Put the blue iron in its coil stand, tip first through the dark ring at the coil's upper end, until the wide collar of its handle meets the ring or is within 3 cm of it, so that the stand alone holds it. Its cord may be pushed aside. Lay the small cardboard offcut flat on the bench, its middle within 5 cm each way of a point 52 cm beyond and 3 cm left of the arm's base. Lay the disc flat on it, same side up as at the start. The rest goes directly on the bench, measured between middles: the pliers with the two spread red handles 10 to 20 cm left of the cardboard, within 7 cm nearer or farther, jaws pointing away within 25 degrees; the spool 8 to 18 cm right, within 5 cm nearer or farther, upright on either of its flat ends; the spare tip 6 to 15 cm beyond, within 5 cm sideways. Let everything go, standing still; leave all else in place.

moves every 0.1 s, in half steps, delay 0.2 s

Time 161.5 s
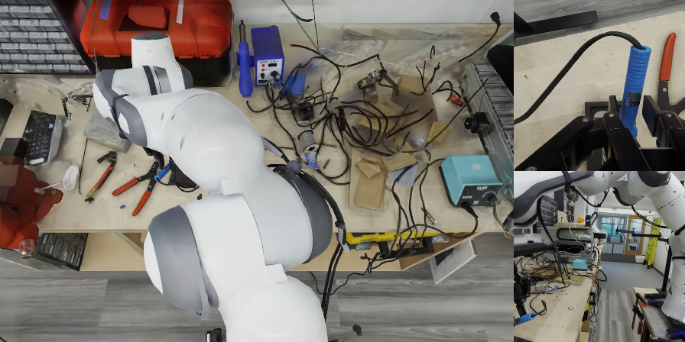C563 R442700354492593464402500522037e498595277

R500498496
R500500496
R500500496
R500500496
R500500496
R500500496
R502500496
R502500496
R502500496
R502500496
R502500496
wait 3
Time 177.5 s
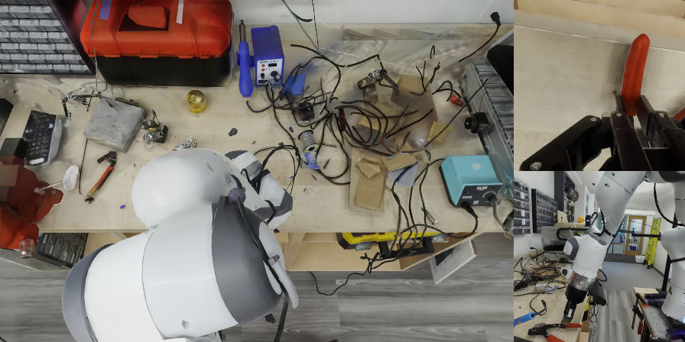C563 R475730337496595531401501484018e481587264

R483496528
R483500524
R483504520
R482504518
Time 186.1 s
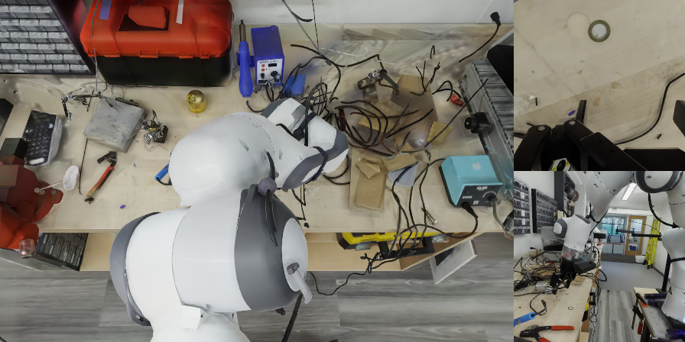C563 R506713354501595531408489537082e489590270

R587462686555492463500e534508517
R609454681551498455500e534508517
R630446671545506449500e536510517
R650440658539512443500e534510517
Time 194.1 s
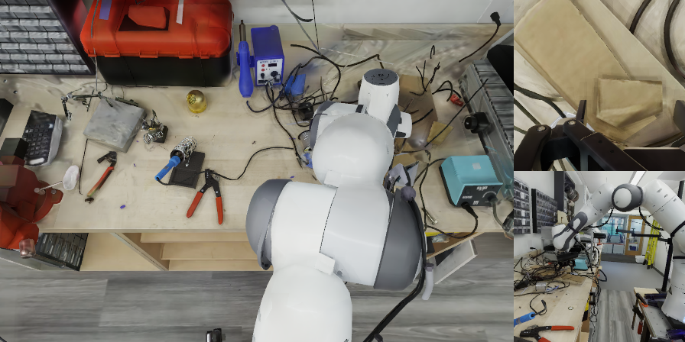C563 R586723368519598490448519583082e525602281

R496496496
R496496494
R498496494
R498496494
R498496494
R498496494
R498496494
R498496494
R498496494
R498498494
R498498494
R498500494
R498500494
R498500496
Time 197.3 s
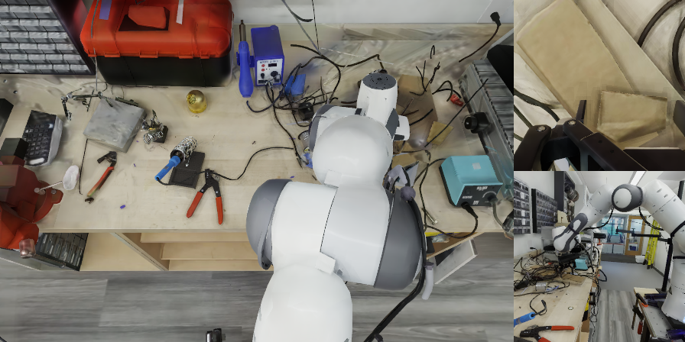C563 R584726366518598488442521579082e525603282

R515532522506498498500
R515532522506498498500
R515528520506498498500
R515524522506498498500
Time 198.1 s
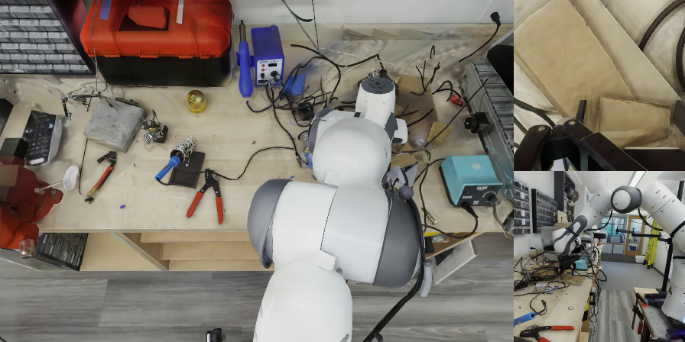C563 R584729366518598488442521579082e526604282

R512516518
R510512516
R506506512502500498474
R504502508500500498474
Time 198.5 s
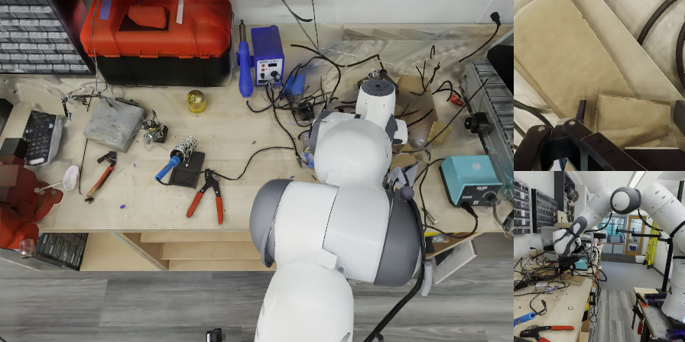C563 R586731367518598490442519579082e526605283

R502504502500500498476
R500510496498500500485
R500510492498500500488
R500510492498500500488
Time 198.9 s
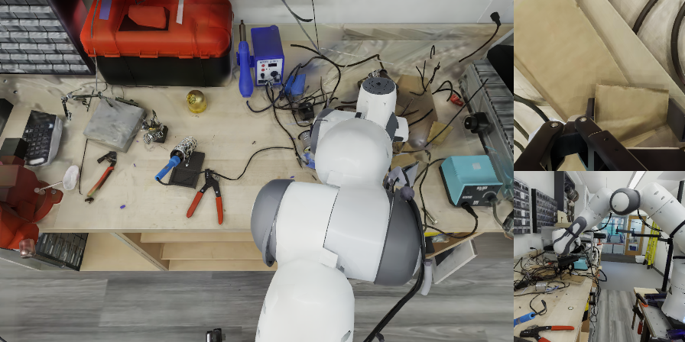C563 R586730369519598491441518579068e526606283

R500510492498500500488
R500510492
R500510492
R500510492
R500510492
R500510492
R500510492
R500510492
R500510492
R500510492
R500510492
R500510492
R500510492
R494486490
R486462488
R464432481498498500490
R439402474496496500490
R413404464496484502490
R395416451494472504490
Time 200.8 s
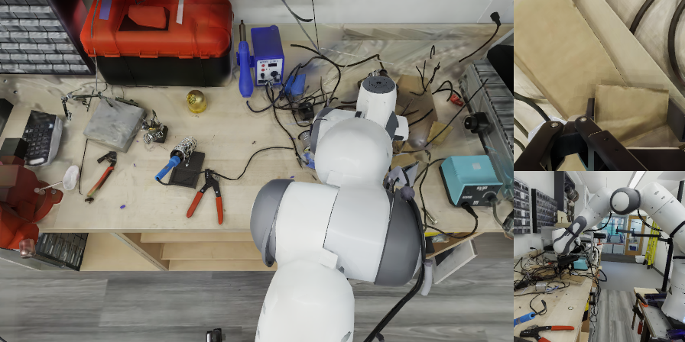C563 R585727370519598492441517579068e525603282

R405440444492470504490
R404462440492466504490
R407474442494464504490
R411480446496464502490
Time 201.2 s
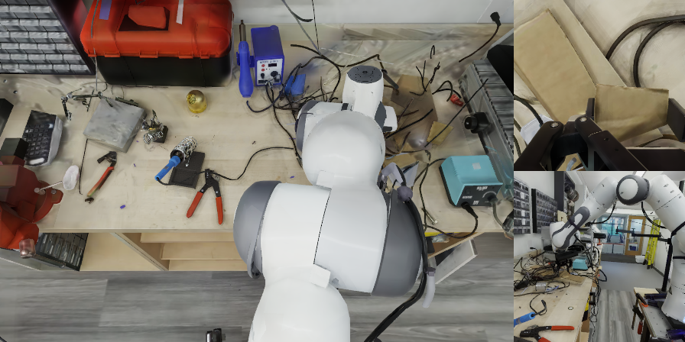C563 R571719368517598493431517571068e521595277

R407480448498462502490
R403478448498462502490
R407476450500462504490
R407474450500462504490
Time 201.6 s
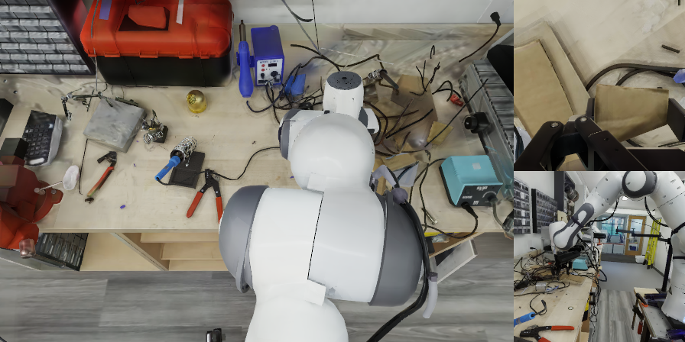C563 R558720365516599494420516558068e517590274

R407474450500460504490
R413476450498462502490
R409476450498462502490
R407478450500462502490
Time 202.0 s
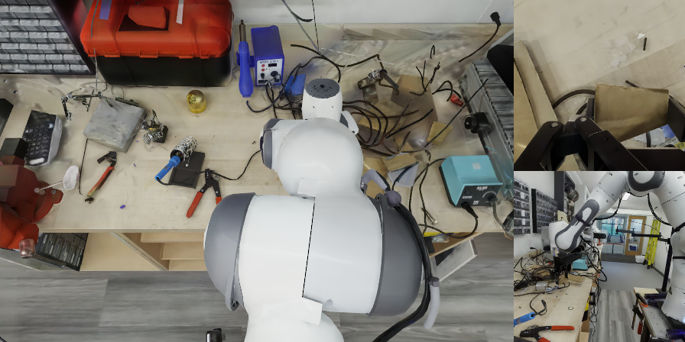C563 R544720362513599496411513543068e515586270

R413478452500462502490
R413478452500462502490
R413478452500460502490
R417478454500462502490
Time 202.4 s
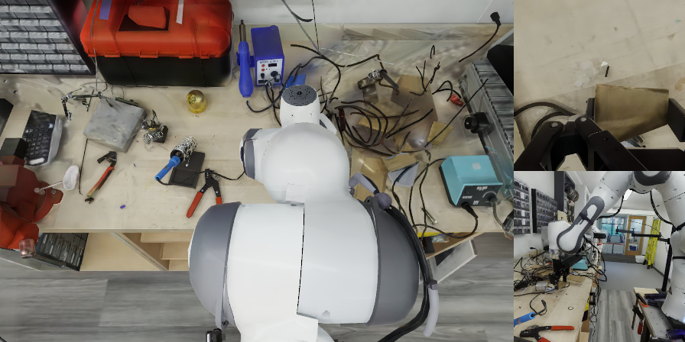C563 R530720358511599498404511526068e512583267

R415478454500462502490
R415478454500462502490
R419478456500462502490
R419486454500460502490
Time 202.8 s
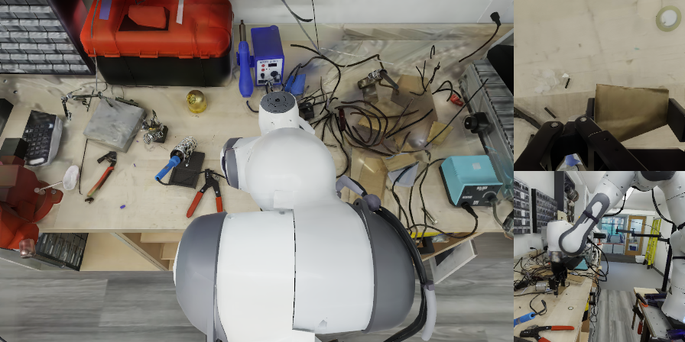C563 R517721355508600499401508509068e509581265

R419494454500456502490
R437494460502464500490
R453508465502472500490
R467516469502480498490
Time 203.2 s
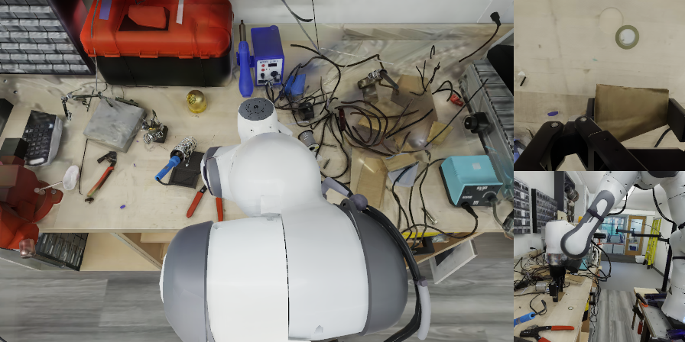C563 R504722352505600500401505491068e507580264

R481514474502486498490
R491522480502490496490
R496526484502494496490
R498528486502494496490
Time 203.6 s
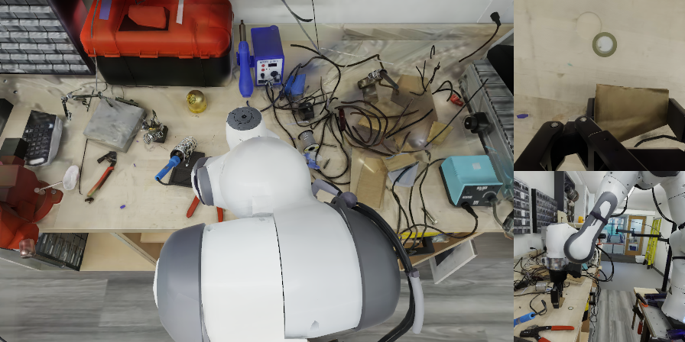C563 R499725349504600500401504485068e506580264

R500526488
R502520490
R502516490
R504512492
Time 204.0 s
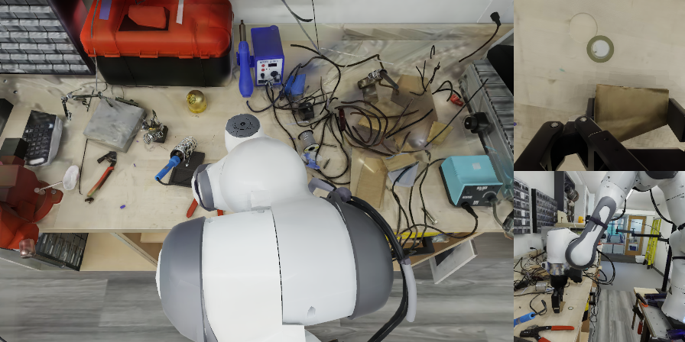C563 R498730349504600501402504483068e506582267

R504512494
R504512494
R504506496
R506500496
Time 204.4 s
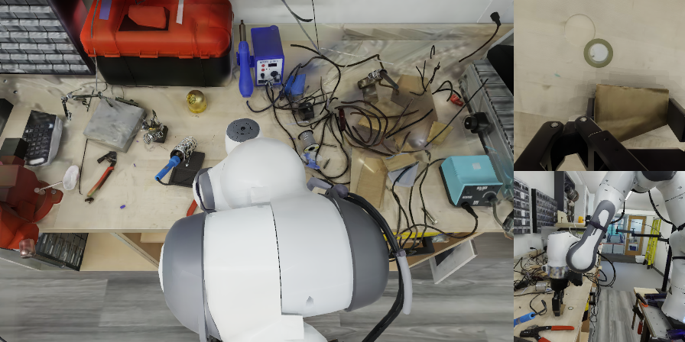C563 R498733348504600501402504483068e506584268

R506496498
R506492498
R506492498
R506492498
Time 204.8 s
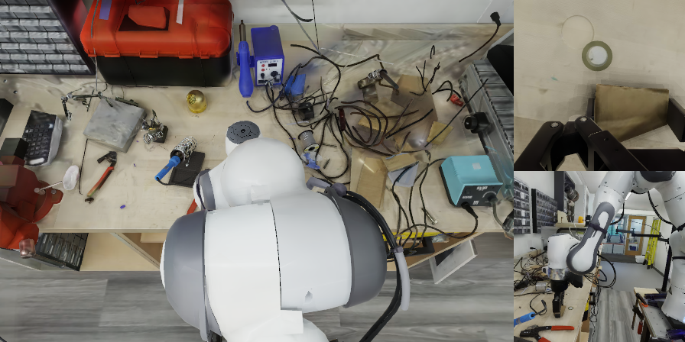C563 R498734348504600500402504483068e506584269

R504492498502500496514
R502492496500502498514
R502492496500502498514
R502492496500500498506
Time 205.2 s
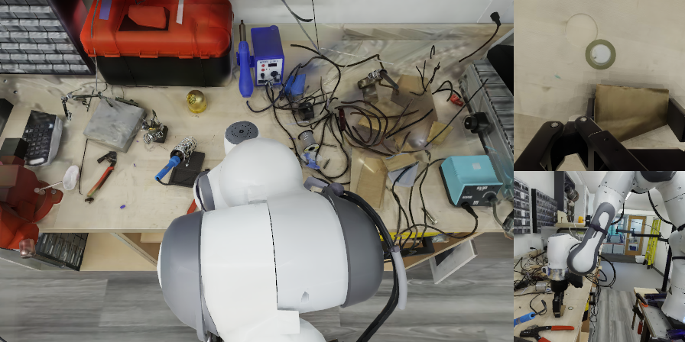C563 R498734348505600501402506482075e505584269

R502492496
R502494494
R502496494
R502498492
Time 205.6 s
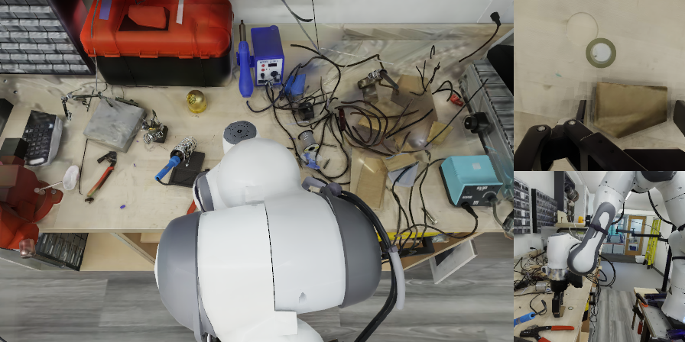C563 R498733349506600502402506482081e505584268

R500498492
R500500494
R500500496
hold
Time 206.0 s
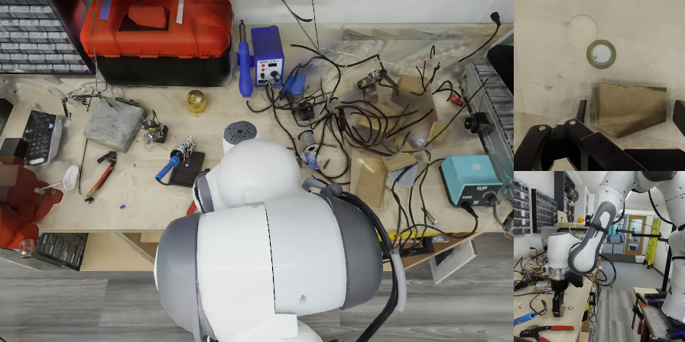C563 R499733348506600502402506482081e505584268

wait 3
R500480500
R500458500
R508444490498506502460
R517436478498510506460
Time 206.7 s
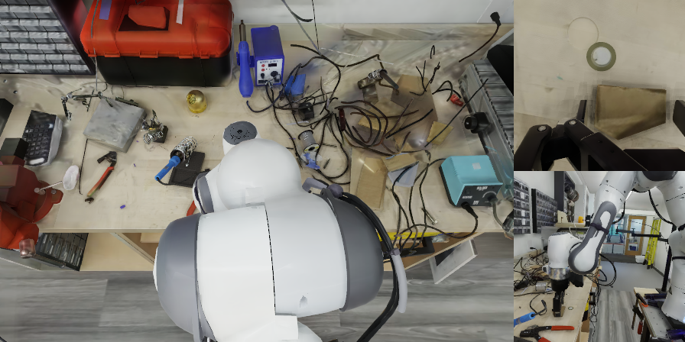C563 R499732348507600501402507482081e505582266

R527458461498518508461
R533482451498522512471
R531500451498520512480
R523510459500518512489
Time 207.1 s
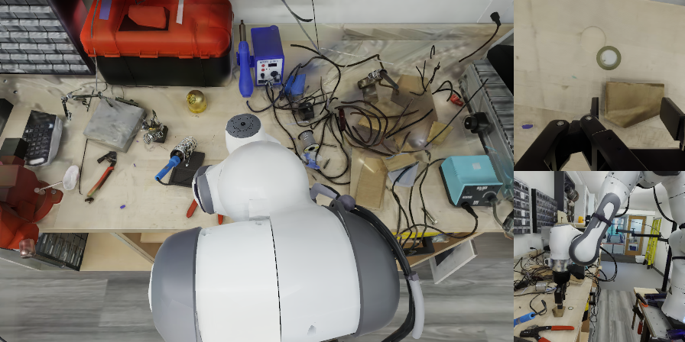C563 R503725345506600500401506488052e506579262

R513510474502514510500
R504512486504508508500
R500514494504506508500
R498516498506504508500
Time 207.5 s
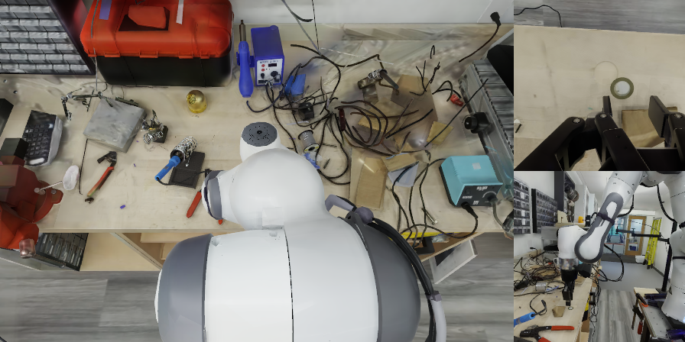C563 R507726338503600498400503496041e508577259

R498518502506506508500
R500520502504504508500
R500520504504504508500
R498518508504502506500
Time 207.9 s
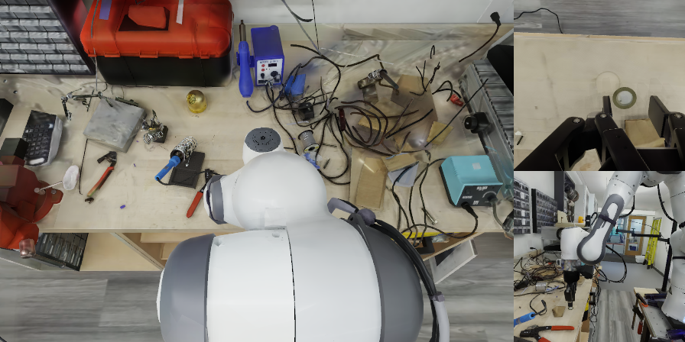C563 R508727336502600498400502498041e509577259

R496516512506502506500
R494514514504500506500
R494514514504500506500
R494514514504500506500
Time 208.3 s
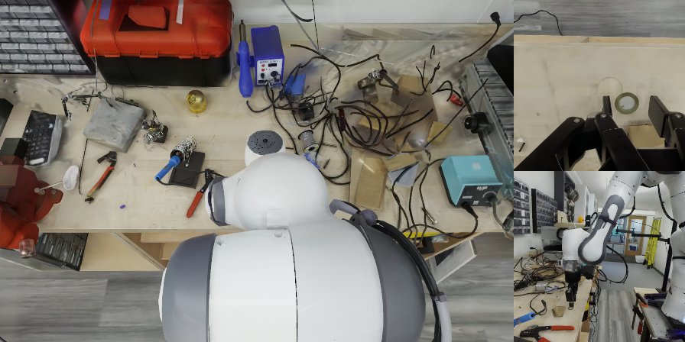C563 R508728336502600498400502499041e509577259

R494514514504500506500
R496514512504500504500
R498510510
R500506508
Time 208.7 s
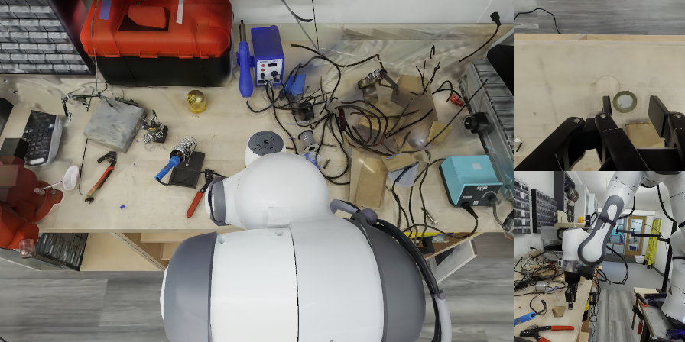C563 R507729336500600499400500500041e509577260

R500502506
R500498506
R500496506
R498498504
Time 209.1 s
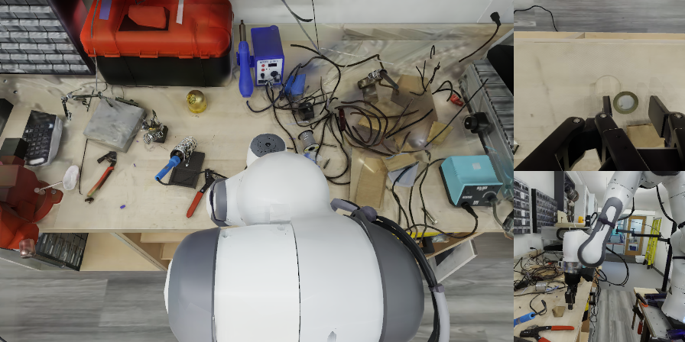C563 R507730337500600500400500500041e510578261

hold
hold
hold
hold
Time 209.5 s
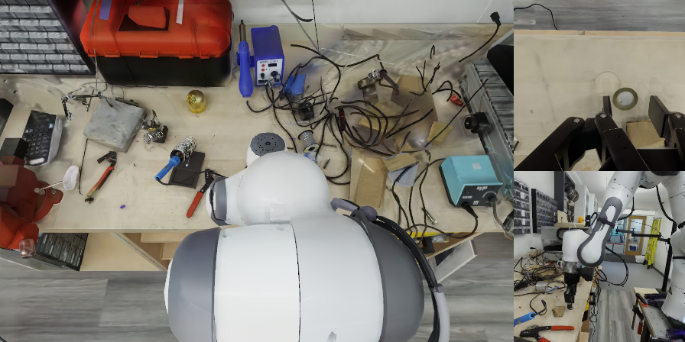C563 R507730337500600500400500499041e510578261

R500504498
R502508500
R502510500
R502512500
R502510502
R502510502
R502510504
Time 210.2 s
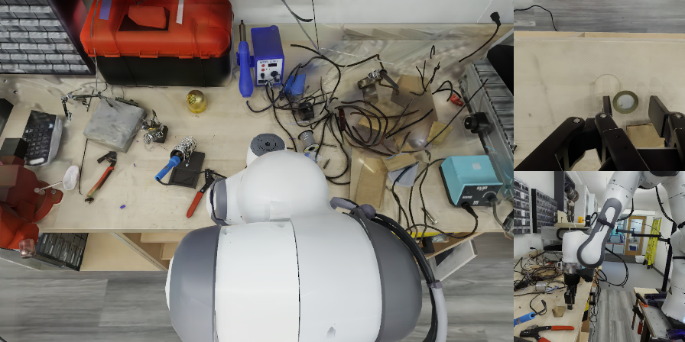C563 R507731337500600499400500499041e510579262

R502510504
R502510504
R502510504
R502508502
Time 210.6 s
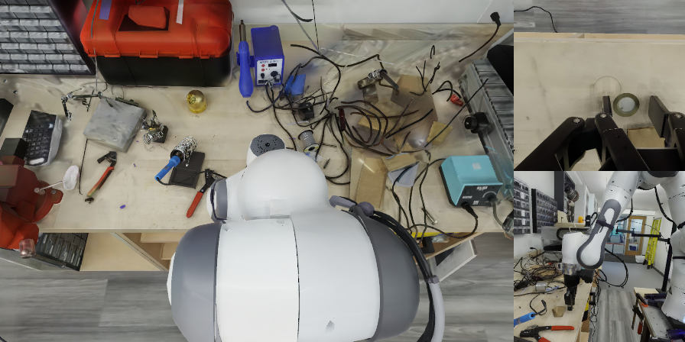C563 R507732337500600499400500500041e510579263

R502508502
R502508504
R502510504
R502508504
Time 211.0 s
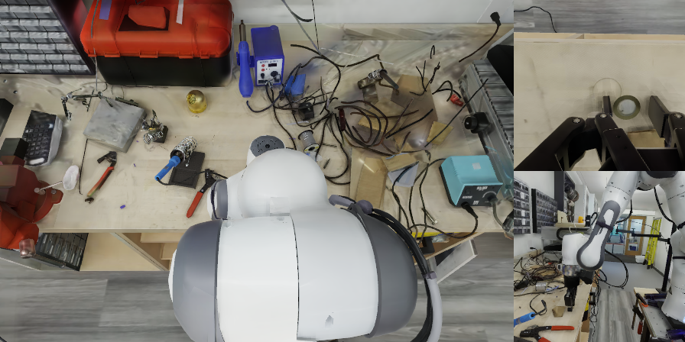C563 R507734337500600499400500500041e510580264

R502508504
R502508502
R502508502
R502508502
R502508500
R502508500500500500460
R502508500500500500460
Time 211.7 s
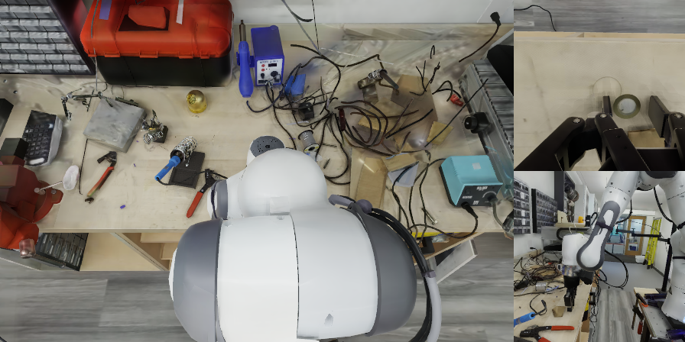C563 R507734337500600500400500500041e510580264

R502508500500500500462
R500510496500500500471
R498510496500500500475
R498510496500500500475
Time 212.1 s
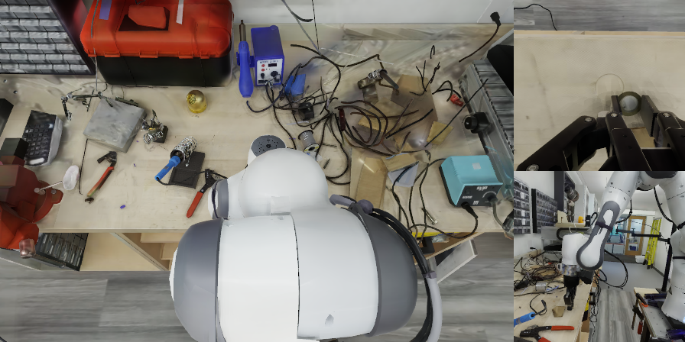C563 R508733338500600500400500500025e510580264

R498510496500500500475
R498510496
R498510496
R498510496
R498510496
R498510496
R498510496
R498510496
R498510496
R498510496
R498510496
R498510496
R498510496
R498484498
R498458498
R480452519
R465446533
R465452527
R461462527
R465472523
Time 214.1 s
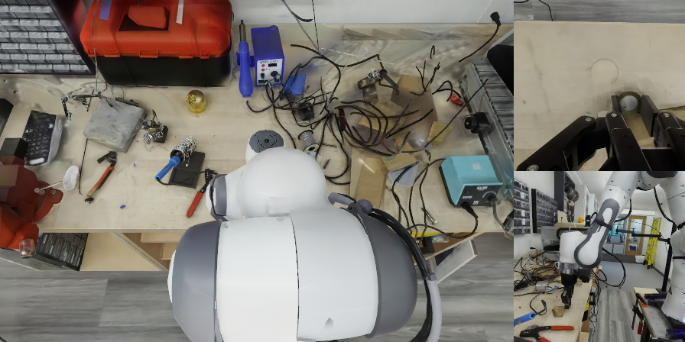C563 R505730343499600502400499499025e509580263

R467480521494504498490
R470486519494504498490
R476496515494504498490
R482502510
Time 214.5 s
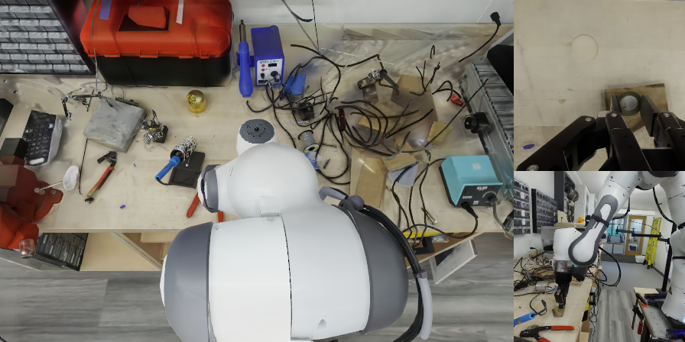C563 R500728347499600502400499498025e508580264

R486506508
R490502502
R494502500
R496502498
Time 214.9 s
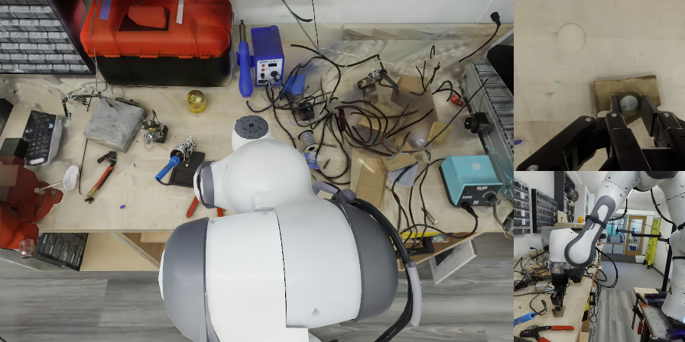C563 R498730349499600501400499498025e507582266

R496504498
R496500498
R496496498
R498492498
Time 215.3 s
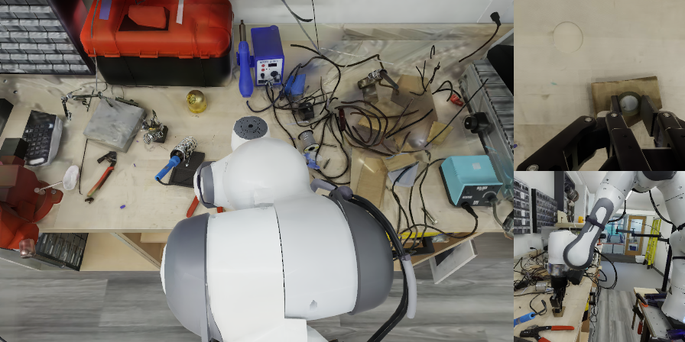C563 R498731349499600500400499499025e507583267

R498492498
R498492498
R500492496
R502494496498500498514
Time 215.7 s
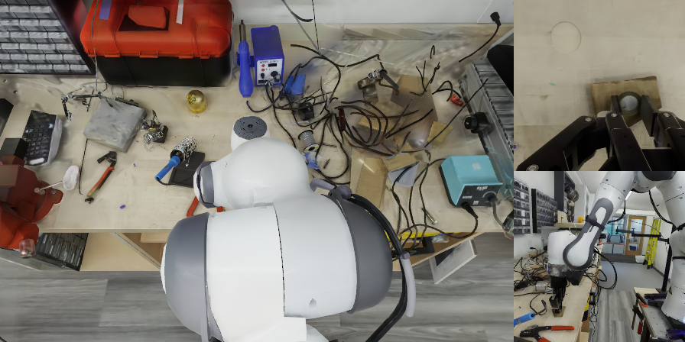C563 R497731349499600500400499500025e507583267

R506494498500500498513
R506494498500500500513
R506496498500500500507
R504496498
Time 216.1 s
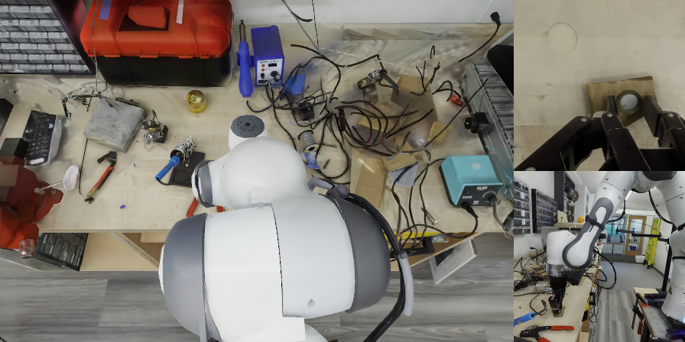C563 R497731349500600500400500500038e506583267

R502496498
R500496498
R500496498
R500496498
R500496496
R500498496
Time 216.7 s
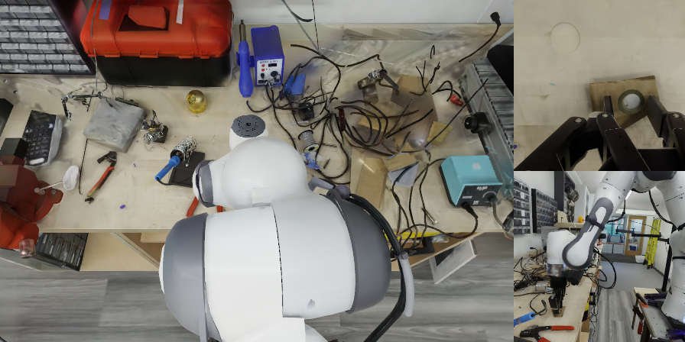C563 R497731349500600500400500500038e506583267

hold
R500500496
R500500496
R500500496
R500500496
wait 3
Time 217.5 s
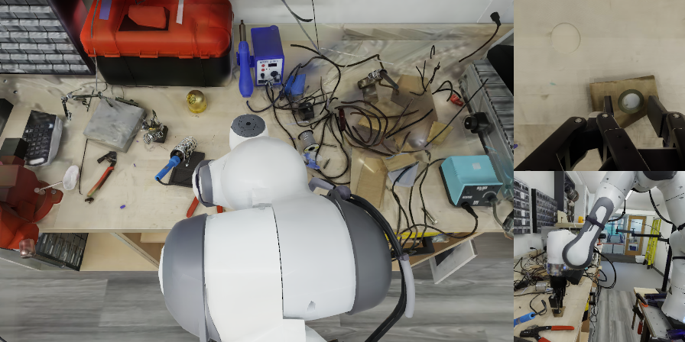C563 R497730349500600499400500500038e506583267

hold
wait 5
R498474502
R500446502
R530420513500508500485
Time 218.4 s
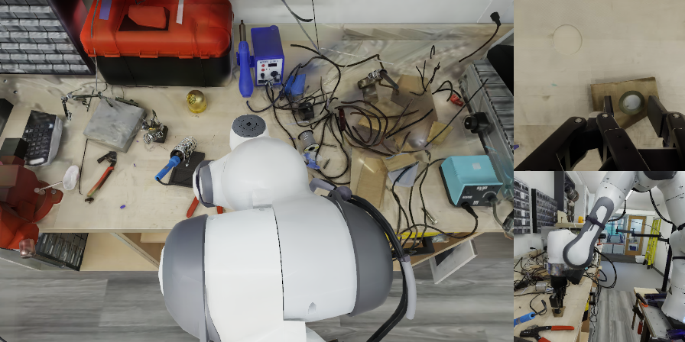C563 R498730349500600499400500500038e507582266

R563404524500516500485
R585424532500522500488
R595454540498526500500
R595482544498526500500
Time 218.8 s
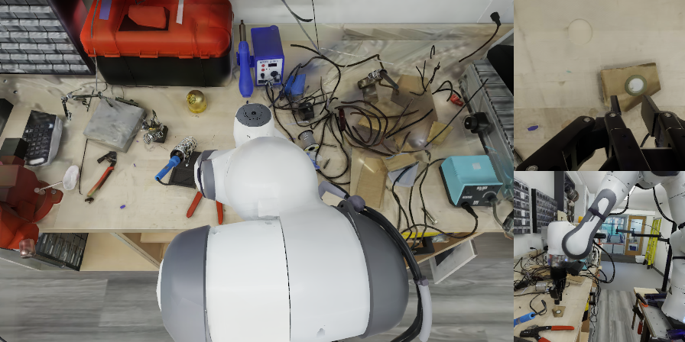C563 R504718351500600501400500505023e509579262

R567502538498520500500
R563510542498520500500
R565514548498522502500
R577516554496526502500
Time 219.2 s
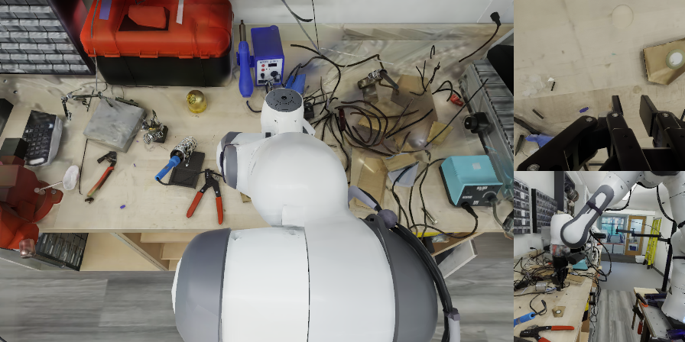C563 R517714354500600501401500516024e512577260

R565516550496522500500
R569516552496522500500
R571516554498524500500
R579516558498528500500
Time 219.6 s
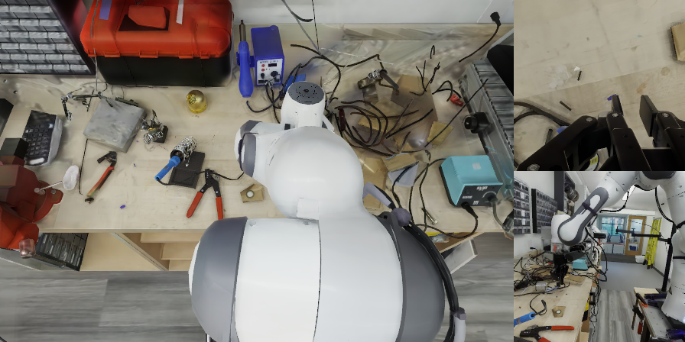C563 R528714359500600501403500525024e515580263

R565516550498524500500
R569518552498524500500
R571518554498526500500
R582518560496528500500
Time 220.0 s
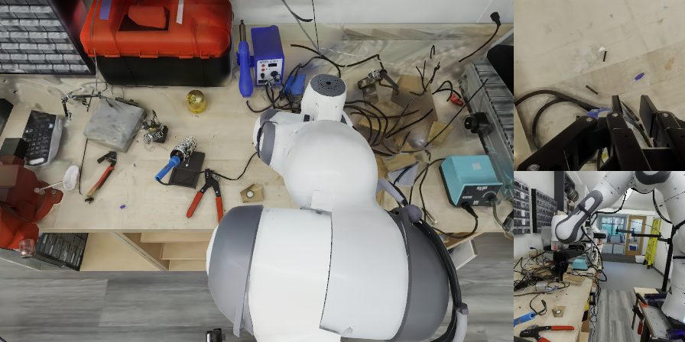C563 R538714363499600501406499535024e518583266

R567518552496524498500
R561536552496522498500
R551552549498520498500
R545562547498518500500
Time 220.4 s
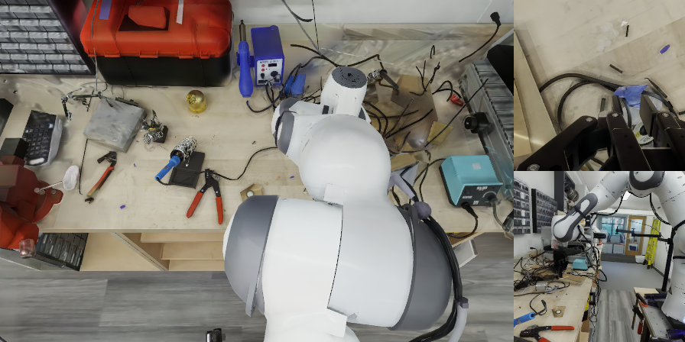C563 R549714368500600501410499544024e521587270

R541562543498516500500
R535552539498514500500
R523548533498510498500
R515544530498508498500
